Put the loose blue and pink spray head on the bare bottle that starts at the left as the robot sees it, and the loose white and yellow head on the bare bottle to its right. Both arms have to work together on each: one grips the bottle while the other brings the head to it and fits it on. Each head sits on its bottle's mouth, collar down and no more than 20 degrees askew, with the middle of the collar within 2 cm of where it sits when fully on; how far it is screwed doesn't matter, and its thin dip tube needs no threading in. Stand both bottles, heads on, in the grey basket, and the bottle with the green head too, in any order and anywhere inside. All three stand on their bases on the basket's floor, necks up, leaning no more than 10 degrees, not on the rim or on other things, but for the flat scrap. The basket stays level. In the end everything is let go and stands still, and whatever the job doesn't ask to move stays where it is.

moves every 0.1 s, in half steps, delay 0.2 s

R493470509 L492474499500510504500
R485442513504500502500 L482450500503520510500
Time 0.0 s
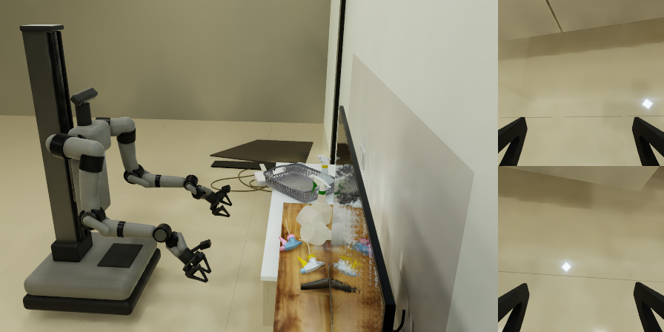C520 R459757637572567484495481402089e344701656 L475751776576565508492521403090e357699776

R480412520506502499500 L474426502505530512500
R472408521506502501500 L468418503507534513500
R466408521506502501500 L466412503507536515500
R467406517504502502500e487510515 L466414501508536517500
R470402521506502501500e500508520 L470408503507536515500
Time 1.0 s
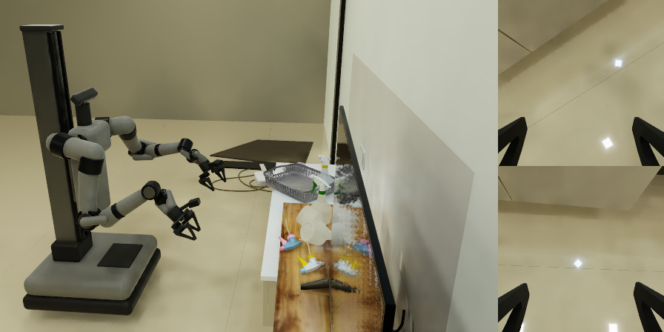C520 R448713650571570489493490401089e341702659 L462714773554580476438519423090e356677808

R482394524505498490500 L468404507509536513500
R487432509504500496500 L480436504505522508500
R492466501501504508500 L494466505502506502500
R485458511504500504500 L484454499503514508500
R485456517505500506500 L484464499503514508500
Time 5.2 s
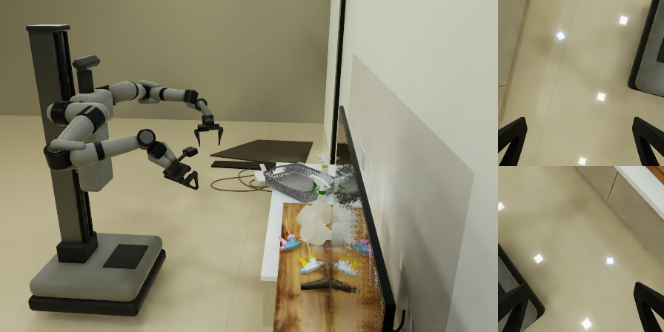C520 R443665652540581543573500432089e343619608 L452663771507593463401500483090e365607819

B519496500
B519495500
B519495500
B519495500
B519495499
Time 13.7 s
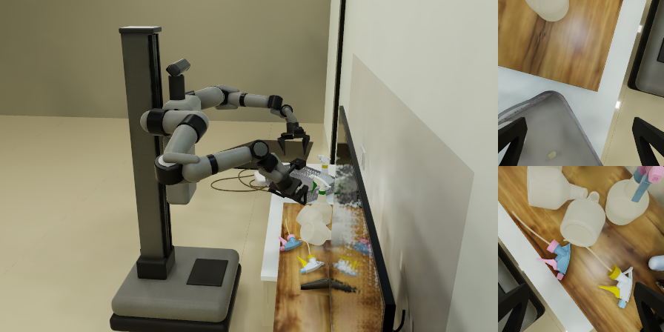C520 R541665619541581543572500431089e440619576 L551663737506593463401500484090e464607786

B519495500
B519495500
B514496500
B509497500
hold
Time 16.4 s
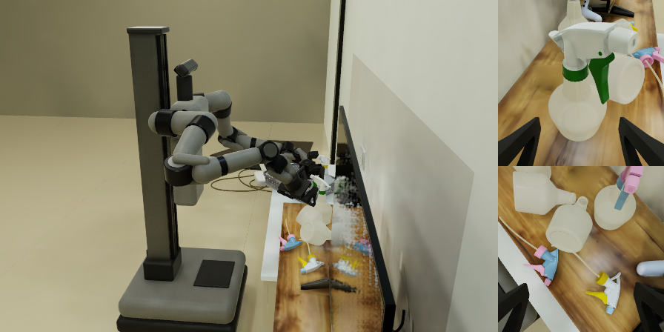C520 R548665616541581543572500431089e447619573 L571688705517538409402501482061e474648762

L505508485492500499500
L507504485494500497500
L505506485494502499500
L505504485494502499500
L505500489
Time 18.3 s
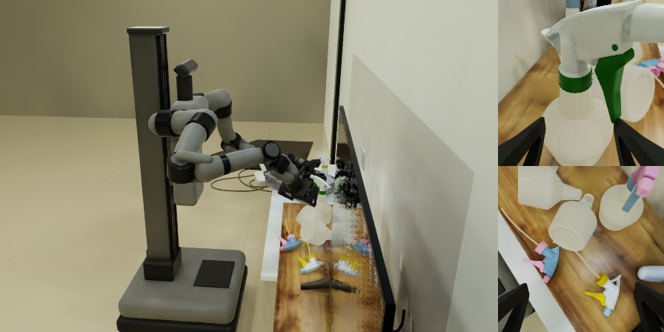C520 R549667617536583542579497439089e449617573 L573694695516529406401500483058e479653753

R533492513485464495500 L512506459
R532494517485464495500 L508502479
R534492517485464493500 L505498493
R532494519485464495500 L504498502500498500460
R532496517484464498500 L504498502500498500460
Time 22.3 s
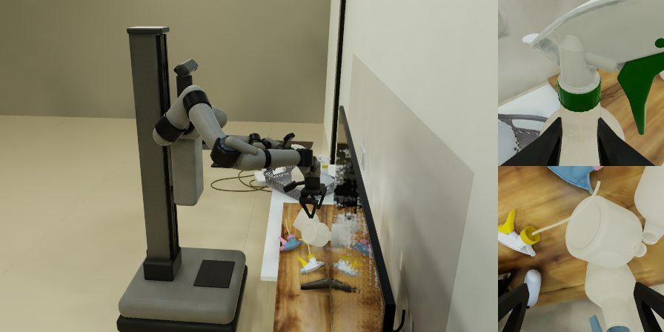C520 R559685632511599491538504592089e482611592 L560679755571528436433501426029e437652770

R485518514492480499500 L517490565500482500490
R480522518490474499500 L522486580500476498490
R486514522496482500500 L515486551500486498490
R490512519498482500500 L517486549500486498490
R489514515494478499500 L524486562500482498490
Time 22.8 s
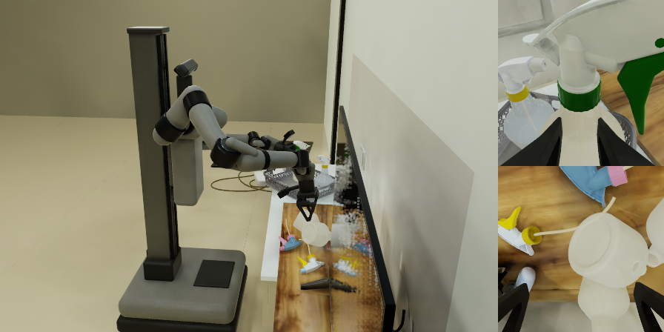C520 R556688633513598485524512596089e482612592 L562679770580528447445500417029e438653770

R484518520492474499500 L530484575500478498490
R488512521496482500500 L521484548500488498490
R490510519496484500500 L521486544500488498490
R491510515494482499500 L521490552500486500490
R490510519494480501500 L522490554500484500490
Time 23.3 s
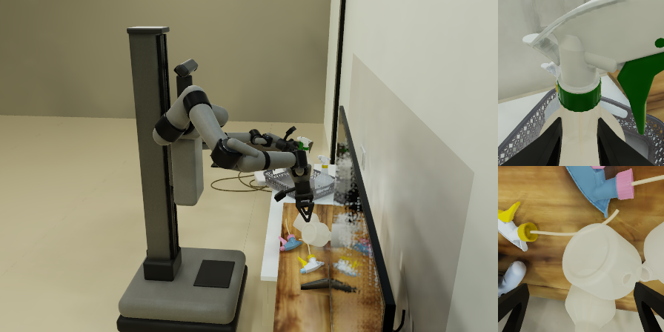C520 R554691634517597481509518598089e482613593 L567678784586528458456501410029e442652770

R494506521496484500500 L518490540500488500490e524500496
R494506517498488500500 L515492531500492498490
R493506515492478499500 L510492515
R492508519488466499500 L504494504
R493506527486460499500 L502494498
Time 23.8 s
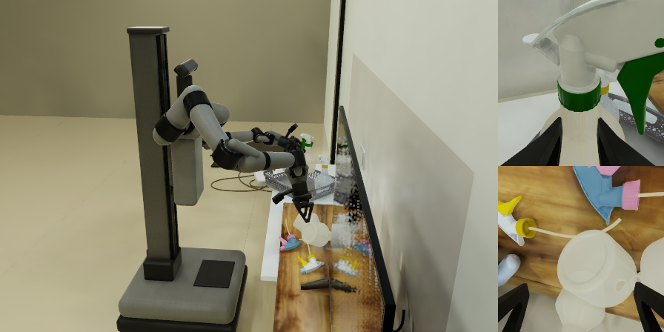C520 R552693636520595477497525597089e483613595 L571677795590528468466500406029e447652770

R499498528486460497500 L502492498
R503496526486462497500 L504492498
R500498524486462497500 L502492498
R500498524486462497500 L502494498
R498498524486462499500
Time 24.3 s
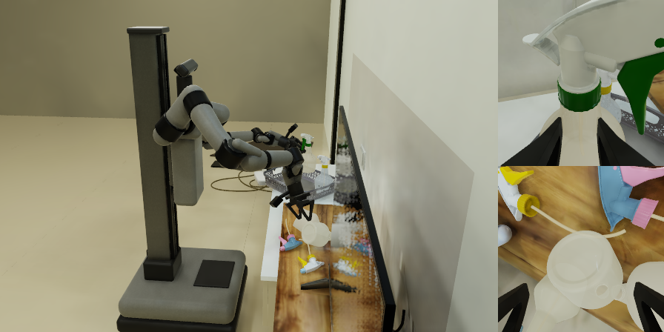C520 R552694638530591471468538587089e485614597 L571677795591528468466500406029e447652770

R498496524486462499500
R498496524484462500500
R498498518492476499500e509488511
R497500514500492500500e507486507
R503496508
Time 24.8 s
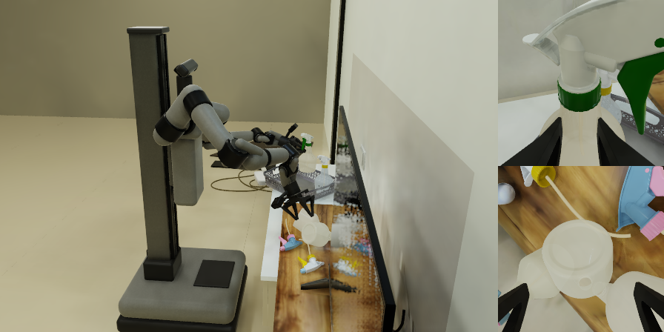C520 R552694641541586469445550566089e487615600 L571677795591527468466500406029e447652770

R505496506
R502498504
R500500504
R501500506
R501498506
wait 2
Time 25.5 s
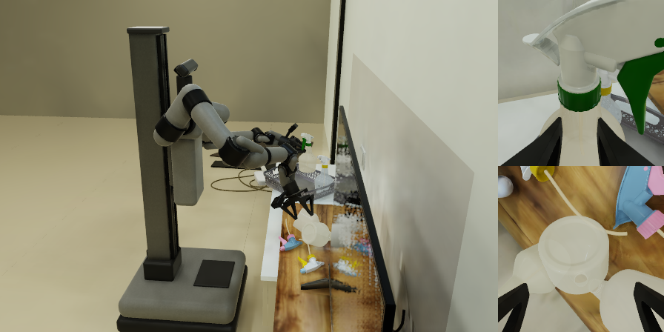C520 R552694642542586470443550565089e487613601 L571677795591527468466500406029e447652770

hold
R509514489504498504500 L490520505
R520530478511498507500 L479540510
R528544463513500509500 L475568511
R524556463517500512500 L477578506
R516538474511502507500 L484554502
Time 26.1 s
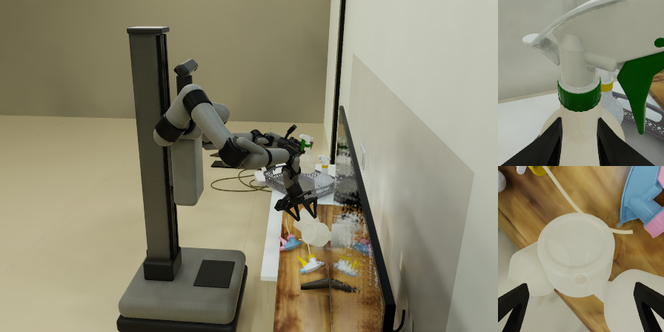C520 R555697640540588476441545567089e488614601 L570680796591526468466502406028e447653769

R513534487e512486517 L494544501
R512542497502498502500e519486526 L504548500
R511536491 L502548500
R518518494 L500534498
R508510501 L502508500500500500517
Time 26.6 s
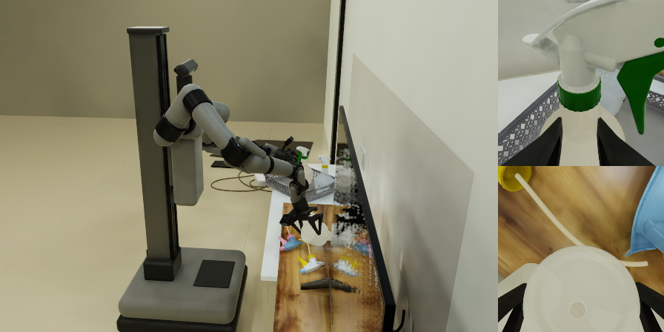C520 R558709635534592481439537570089e489615604 L567696797591527468466501406028e449655767

R500506504e505490510 L504498500500500500517
Re505488506 L500500502500500502516
hold
R502494500
hold
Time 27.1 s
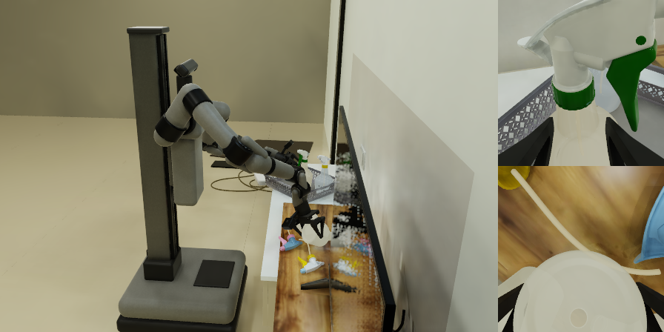C520 R560711635535592482439537570089e491614606 L567699797591527468466501406044e451656766

hold
R500500498500502500460
R500498498500502500460
R500498498500500500460
R502498498500500500460
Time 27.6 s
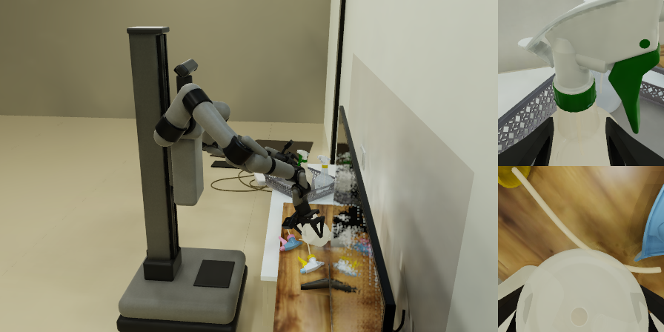C520 R560711635535592482439537570083e491614606 L567699797591527468467501406044e451656766

R500498498500500500460
L477492508
L453484517
L433476513496502502500
Re509476511 L426478500491504507500
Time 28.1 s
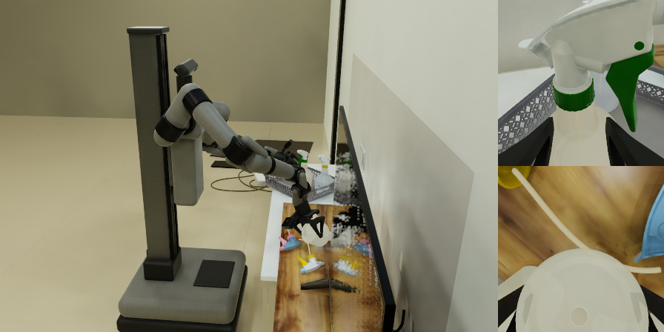C520 R560711635535592482439537570083e491614606 L565697797591527468466501406044e449656766

Re510472515 L445486494493504507500
R504476498 L477488468489506511500
R500460502 L498482438482508516500
R500450502 L507468433481510514500
R502440496502502498490 L510468437483510516500
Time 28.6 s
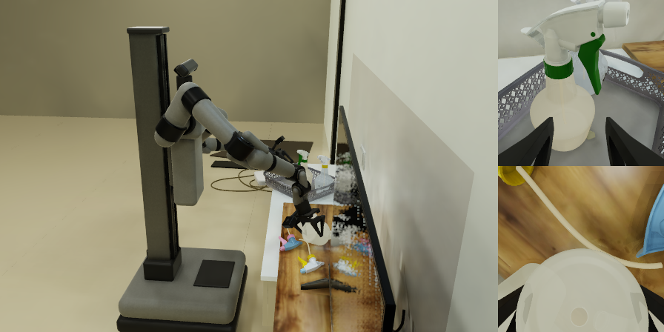C520 R560709636535592483439537570083e491610607 L554694794587531462463490407044e436655767

R498436504508504497490 L510474437484508518500
R497432512512504497490 L510474437483508516500
R496440520516504494490 L512472439481508514500
R493450527521504494490 L514470436481508516500e518500500
R491458533524504496490 L517466434483508514500
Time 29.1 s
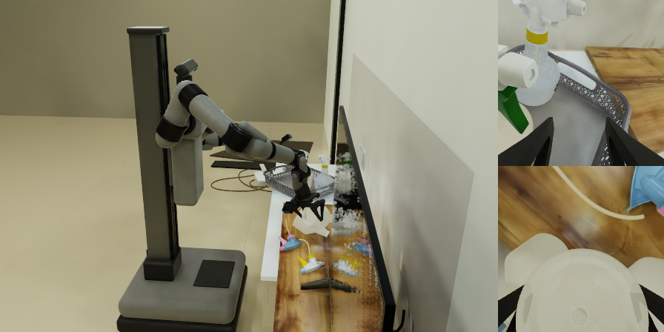C520 R560694640537592489439533572083e489602603 L556688777578537449458470414044e436653769

R493460535526506495490e484468483 L517464432481508514500
R494462539526506495490 L513472430480508516500
R492464537524504496490 L515472432481508514500
R488474537526504497490 L517468432481508514500
R490474539528504497490 L515468432482508516500
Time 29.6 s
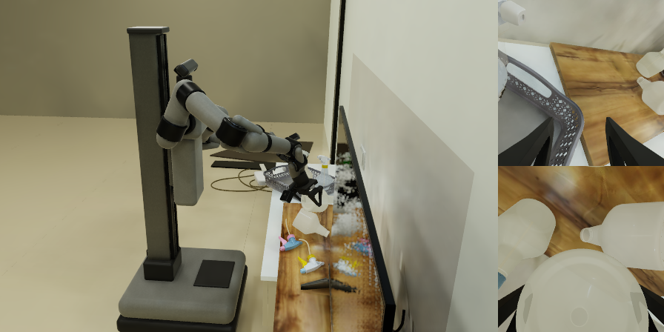C520 R559683650542590507442521579083e485596598 L559682760567539437458450424044e442653770

R490474539526504497490 L515468432481508514500
R486484540526504497490 L515466432481508514500
R484490542528504497490 L515468430479508514500
R486490540528504499490 L517468434481508514500
R486494542528504499490 L518468436482508516508
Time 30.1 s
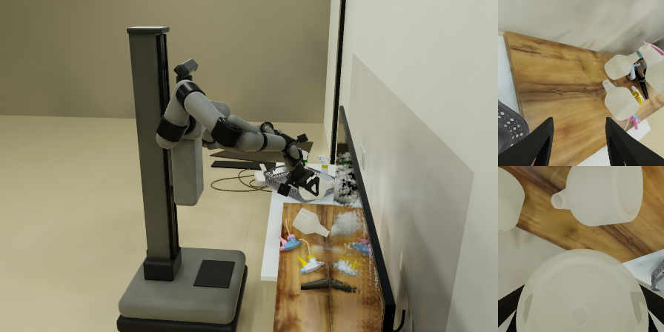C520 R558675661548584525444507582083e482596594 L561675742556537426461433437044e452653769

R488494543528506497490 L517468434480508516508
R486498544528504499490 L517466432479508514505
R486504540528504499490 L515468432479508514507
R490504539528504499490 L515468432480508516507
R486508540524504500490 L516470436481508514500
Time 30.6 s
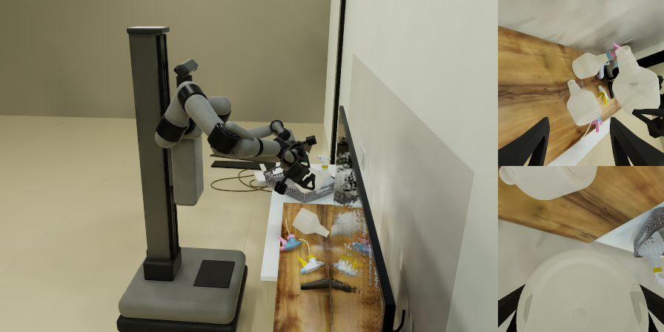C520 R557672672552574543445490583083e480600591 L564669725544532416468418452052e464653764

R490508525516504500490 L512478457487504507500e524486500
R490506523514502501490 L509482467489502507507e513480513
R494506523514502501490 L510488479493502509507
R490506523514502501490 L510488475493502507500
R492504521512502501490 L508484475494502505500
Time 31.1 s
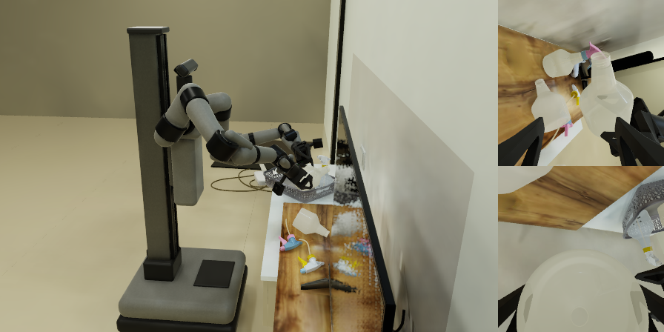C520 R555672679554566552447479582083e479606591 L566665712536525410475410465062e472653760

R492502521510500501490 L504490478492504505500e509480513
R492504519510500501490 L504492481494502505500e508476521
R494504517510500501490 L507490493496500504500
R494504517508502501490 L507488493
R494502517508502501490 L505492487496500502500
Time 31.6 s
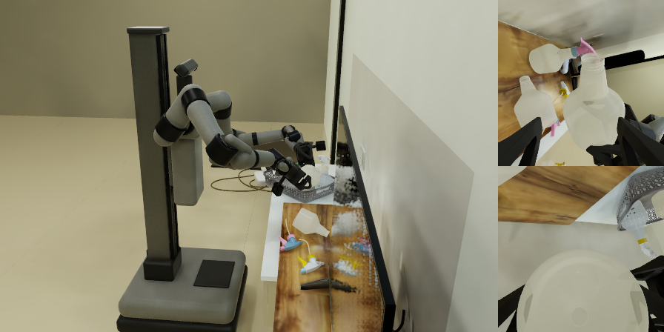C520 R555672682556561557447474580083e478609591 L567663706532522408478407471064e475650761

R493502515508500501490 L505494485494500503500e507486507
R493504511 L505494491e505486510
R495504507 L504496504
R496504504 L505492506
R496504504 L504492504
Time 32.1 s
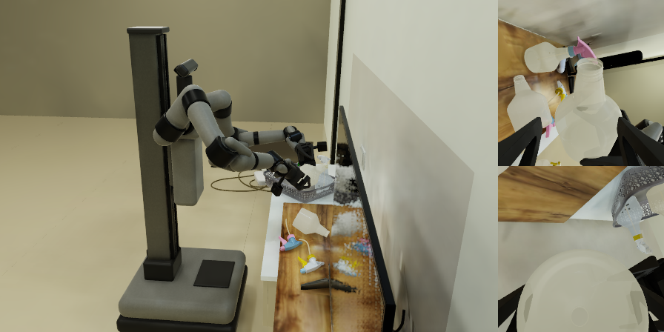C520 R554672684556558559446472579083e478611591 L567662704531521407480406472064e476648761

R496504504 L504492504
R496504504 L504494504
R496506500 L502496504
R496502500 L502496502
hold
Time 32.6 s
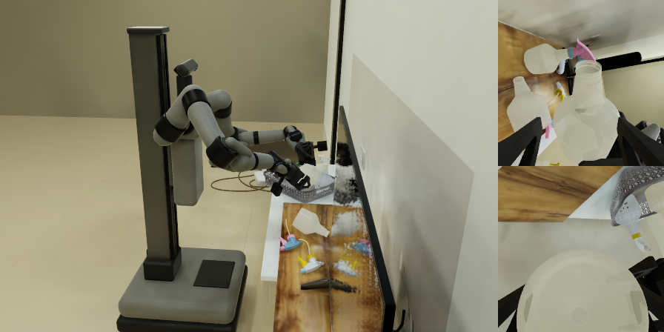C520 R554673685556557560446470579083e478611591 L568662704531521407480406472064e476648762

hold
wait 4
L504500481
L506502463500502502500
L508502445
L512502438
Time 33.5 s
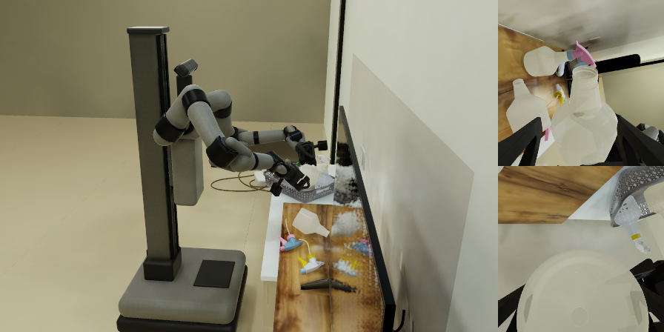C520 R554673685556558560446470579083e478611591 L569662703532520407480406473064e477648761

L514504442
L513508450
L512510465
L509506473
L505504485
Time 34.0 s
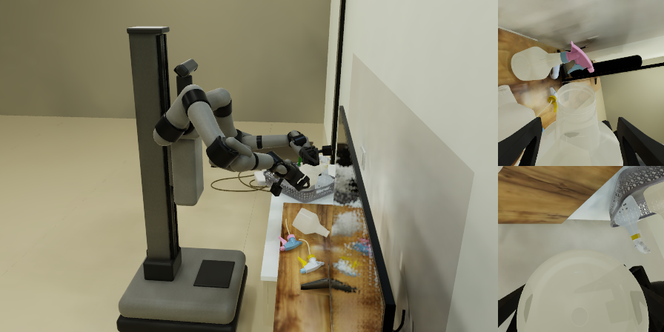C520 R554673685556558560446470579083e479611591 L571663690531519407480405474064e480650756

L501502494
L500504498502500502460
L500504498502500502460
L500502496502500500460
L497498494502502500465
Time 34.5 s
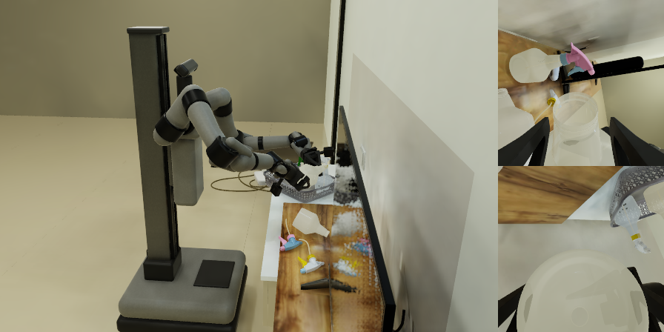C520 R554673685556558560446470579083e479611591 L572663688531520407481406474043e481650754

L500500496502500500466
L500500496502500500466
R500500500498500500514
R500500500498500500508
R500498500500500500507
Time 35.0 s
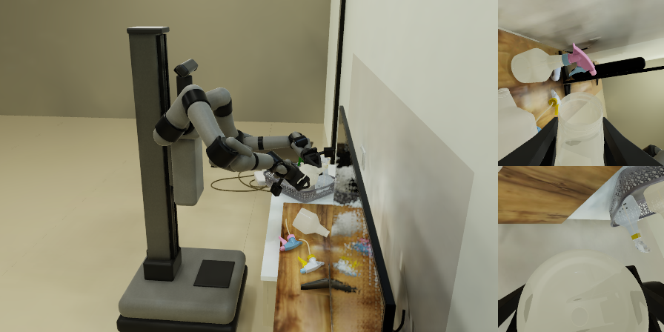C520 R554673685556557560447470579083e479611591 L573664688532520407481406473035e482650754

R502496502
hold
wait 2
R486482485
R471468471
R459458456
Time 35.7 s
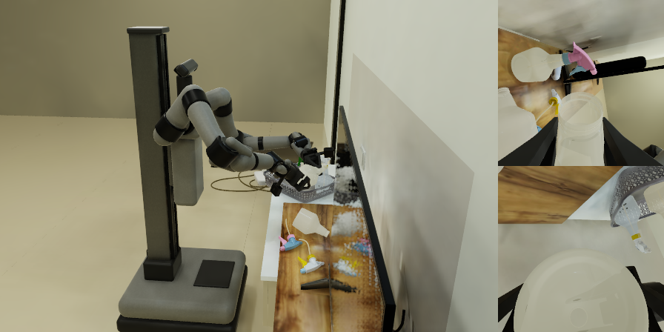C520 R554673685556558560447470579089e478610591 L572664688531521407481406473035e482650754

R461458448
R467468453
R478486446499514510500 L497500490499508492490
R482498438502524518500 L496498480500516484490
R493516432500532520500 L495492470498526478490
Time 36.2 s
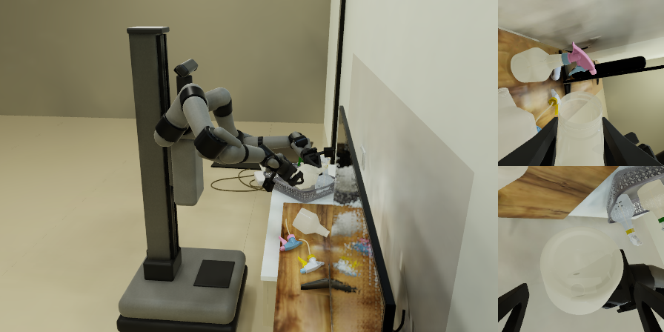C520 R545664676556558559448469579089e470601584 L573664688531521407480406472035e482650754

R504528435500536522500 L494488464499530474490
R505534445502534522500 L493488467501530474490
R507534445502534522500 L495486470501528472490
R506536441502536524500 L496488476501526472490
R510534441500536524500 L494488477499528472490
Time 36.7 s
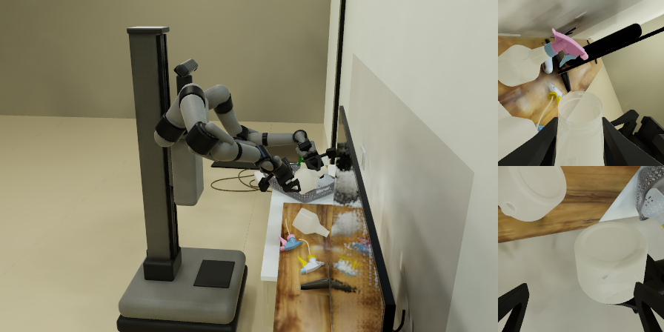C520 R545668663558567546475461589089e464597581 L571664680514516402455413479035e487644754

R512532438500536522500 L492488481499528474490
R510532441502534522500 L492486483501528474490
R508536441502534522500 L490482485501528472490
R510536439500536522500 L486482485501528472490
R508534441500536524500 L484484485499528474490
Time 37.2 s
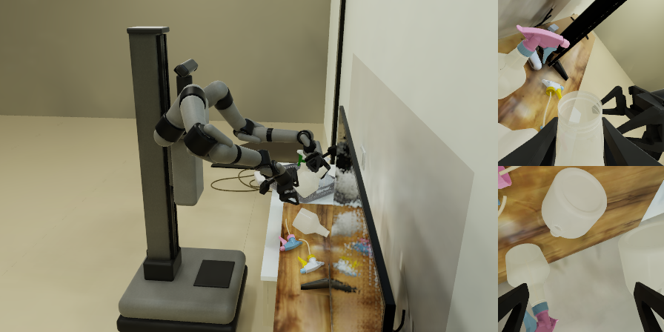C520 R546676651554578531510457590089e463598580 L569662674494516402432427492035e493636753

R509532445502536524500 L482486486499528474490
R509532445502534522500 L480488486501528474490
R507534449502534522500 L476486482501530474490
R507534451502534522500 L472486483499530474490
R507532451502534524500 L468490483499528474490
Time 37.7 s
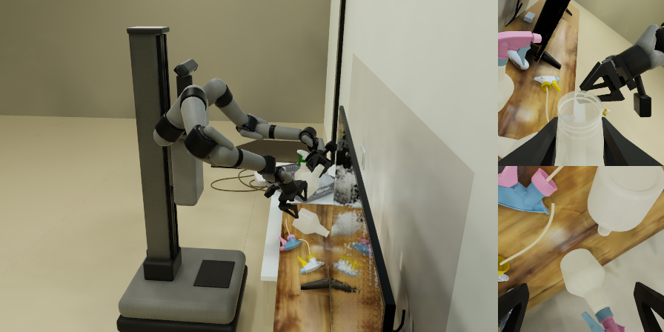C520 R548684637544588517545462581089e464599580 L565660671475522406416447510035e496632752

R507532451502534524500 L462494484501528474490
R507532451502534522500 L456494484501530474490
R505534453502534522500 L454492486501530472490
R505534451502534524500 L453496491501530474490
R505534451502534524494 L451498491501530474490e501476514
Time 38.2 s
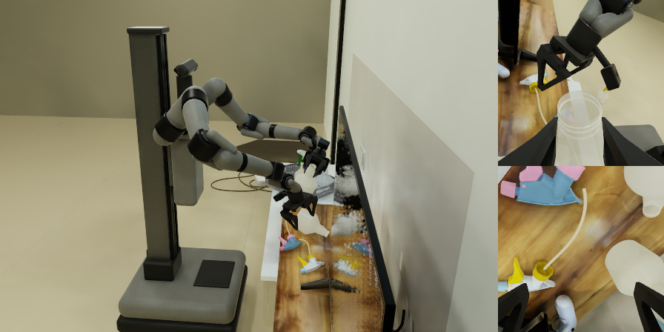C520 R551692625530595508573472563089e466603581 L556659666459530414411468531035e497630752

R505534453502534522494 L449500489501528474490e501470514
R502532460502530522493 L457496492502524476490
R501528466502526520500 L467494493502520478490
R503522472503522514500 L471498495502518482490
R503512486503512508500 L482500498501510490490
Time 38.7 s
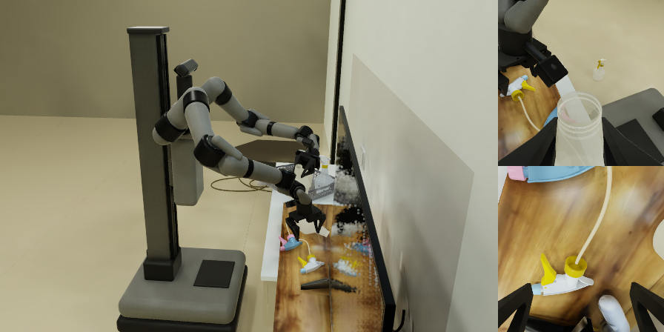C520 R552699613512599503591488540082e470608583 L545659663448541425416488552035e497627754

R499512486501510508500 L494498503e505474506
R499512486501512508500 L498500504e506470503
R500512484501512508500 L504496504
R499512486501510508500 L506494503
R499510488501510506500 L502496502
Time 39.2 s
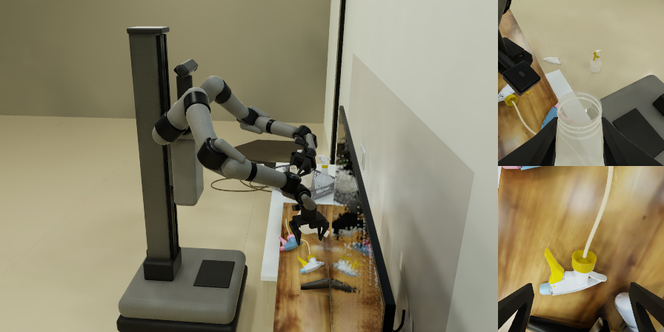C520 R553702609505600503595494529081e472610585 L541659662446545429419493558035e497624755

R499510488503510506500 L502496502
R499510486503510508500 Le506478499
R499508490501506506500 Le506480499
R498504500
R498502502e496510498
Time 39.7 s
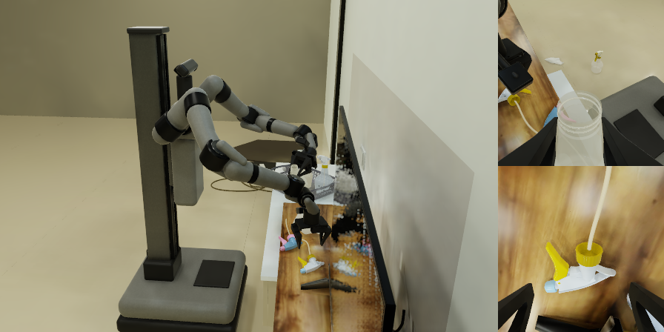C520 R554704605500600503598499522081e474612586 L541659663446545429418493557035e498622755

R496502498e494508497
R494504499
R494504497
R498502496
R498502496
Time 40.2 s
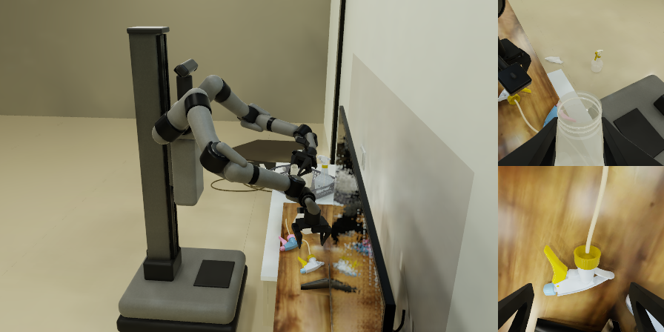C520 R554704607500600504598499522081e474613586 L542659663446545429418493557035e498621755

hold
hold
hold
hold
hold
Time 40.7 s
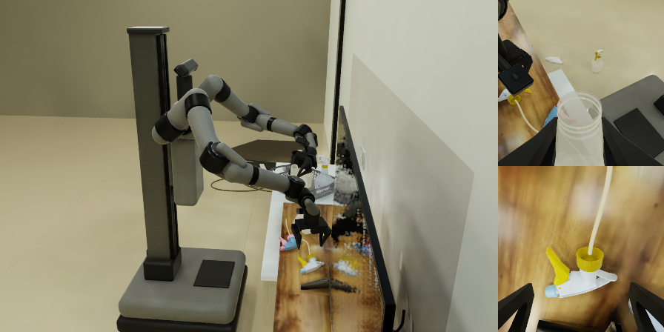C520 R553705606499600504598500522081e474614586 L542659663446545429418493557035e498621756

R498520496 L499502528495498507490
R496542496 L498504559489494511490
R494554501 L500510580489492513490
R497552514 L496512583489494515490
R506540517 L497506571489494513490
R509528513 L497508571489494513490
R507524511 L496508575487494513490e477492527
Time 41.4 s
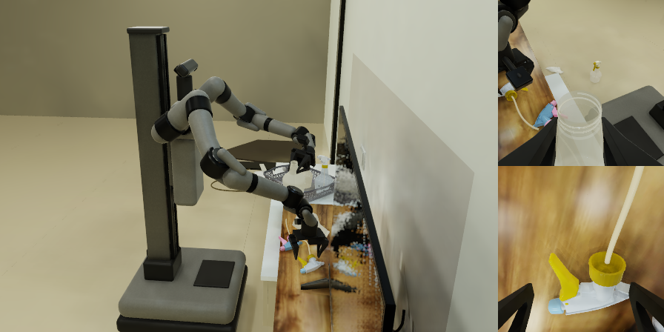C520 R551715604498600503598501520081e474619588 L542659676447534422416492554035e493622762

R507520511 L495508573487494511490e480490524
R505512512 L494508573489494513490
R505504512 L495504573487494513490
R507498509 L497508571489494513490
R507498509502500496460 L496508543495498507490
